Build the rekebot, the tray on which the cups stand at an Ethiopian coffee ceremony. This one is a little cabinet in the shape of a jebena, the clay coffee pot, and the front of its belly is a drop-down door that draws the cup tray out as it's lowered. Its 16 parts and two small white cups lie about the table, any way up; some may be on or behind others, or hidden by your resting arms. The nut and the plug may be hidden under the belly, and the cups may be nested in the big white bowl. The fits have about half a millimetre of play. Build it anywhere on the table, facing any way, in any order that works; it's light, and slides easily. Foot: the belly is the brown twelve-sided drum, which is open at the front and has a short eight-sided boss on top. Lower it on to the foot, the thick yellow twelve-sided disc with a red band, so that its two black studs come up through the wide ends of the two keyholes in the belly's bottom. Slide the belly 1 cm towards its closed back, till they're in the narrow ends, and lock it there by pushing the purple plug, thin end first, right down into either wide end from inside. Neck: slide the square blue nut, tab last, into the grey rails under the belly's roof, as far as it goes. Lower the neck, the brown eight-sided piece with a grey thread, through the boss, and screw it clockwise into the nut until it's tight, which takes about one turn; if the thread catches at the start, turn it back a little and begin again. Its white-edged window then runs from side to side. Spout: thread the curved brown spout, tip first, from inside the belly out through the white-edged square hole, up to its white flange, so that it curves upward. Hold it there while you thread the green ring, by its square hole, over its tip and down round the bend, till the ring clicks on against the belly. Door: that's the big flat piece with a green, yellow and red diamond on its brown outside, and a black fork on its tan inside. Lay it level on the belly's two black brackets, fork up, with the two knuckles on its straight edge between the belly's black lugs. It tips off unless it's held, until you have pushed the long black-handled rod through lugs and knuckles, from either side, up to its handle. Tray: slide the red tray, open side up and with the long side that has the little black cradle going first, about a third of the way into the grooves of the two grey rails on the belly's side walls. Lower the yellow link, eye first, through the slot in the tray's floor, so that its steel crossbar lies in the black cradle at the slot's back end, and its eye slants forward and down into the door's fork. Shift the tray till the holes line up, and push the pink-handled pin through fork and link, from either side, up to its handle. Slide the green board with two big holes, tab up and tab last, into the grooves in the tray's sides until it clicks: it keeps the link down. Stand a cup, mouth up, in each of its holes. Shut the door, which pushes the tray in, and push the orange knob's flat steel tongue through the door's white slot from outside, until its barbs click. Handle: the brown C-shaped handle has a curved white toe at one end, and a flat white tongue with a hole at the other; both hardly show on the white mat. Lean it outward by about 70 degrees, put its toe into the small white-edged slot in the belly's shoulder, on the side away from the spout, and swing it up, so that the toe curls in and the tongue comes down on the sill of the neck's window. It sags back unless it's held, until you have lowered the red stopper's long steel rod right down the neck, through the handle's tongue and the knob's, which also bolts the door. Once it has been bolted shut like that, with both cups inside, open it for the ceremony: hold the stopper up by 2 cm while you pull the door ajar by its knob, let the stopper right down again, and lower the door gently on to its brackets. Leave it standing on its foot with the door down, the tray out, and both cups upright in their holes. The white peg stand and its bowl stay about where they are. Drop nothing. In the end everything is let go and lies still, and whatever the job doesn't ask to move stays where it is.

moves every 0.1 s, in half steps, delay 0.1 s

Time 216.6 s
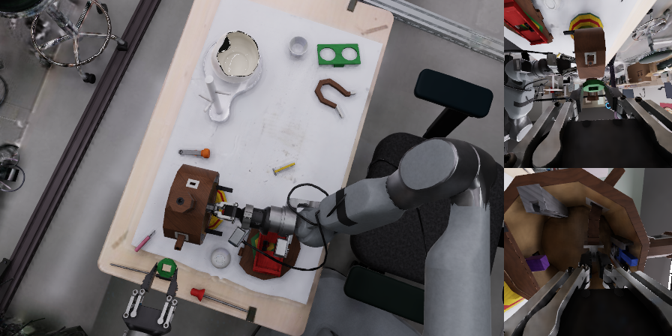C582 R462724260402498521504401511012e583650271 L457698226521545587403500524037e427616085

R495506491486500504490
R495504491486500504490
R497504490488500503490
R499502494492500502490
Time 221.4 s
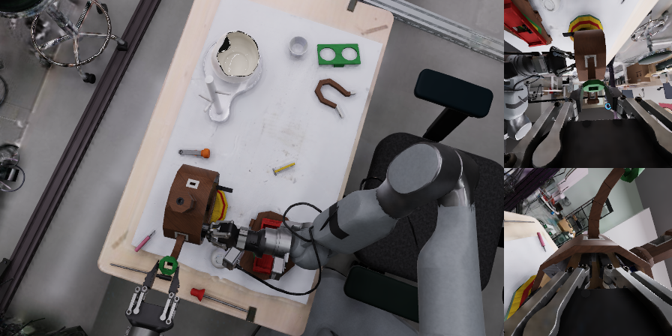C582 R459723247402497522513413547012e580657270 L457701227520545587403499523037e426617087

L501514502
L502514503
L502514503
L502514503
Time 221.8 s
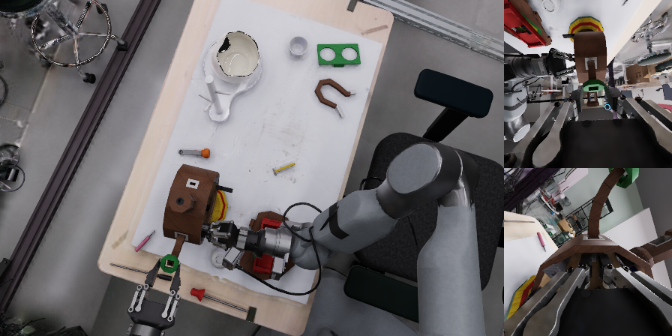C582 R459723247402497522513413547012e580657270 L457703228520545587402500522037e426618088

L501510502
L500504500
hold
hold
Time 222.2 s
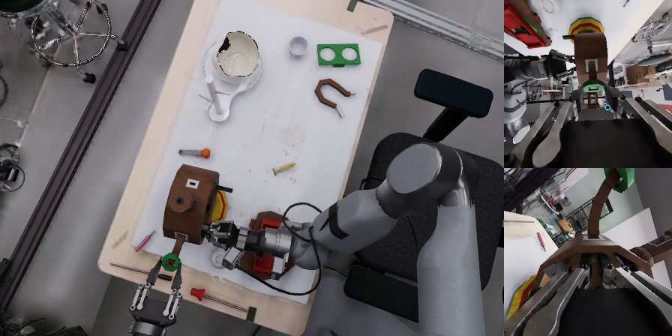C582 R459723247402497522513413547012e580657270 L457704228520545587402500522037e425619090

L499512503504500500490
L500524504509498499490
L501530502510498497490
L501522502513500494490
L499516503514500496490
